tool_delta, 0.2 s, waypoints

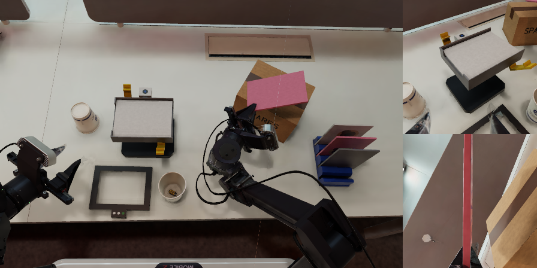R 174 745 410, 52 0 86, 39 89 -24, 5. L -246 707 264, 53 38 76, 82 0 -57, 49. Camera 957, 5 91 41, 100 -6 0

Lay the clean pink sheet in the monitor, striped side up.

R499492490505493478495 L500500500500500500501
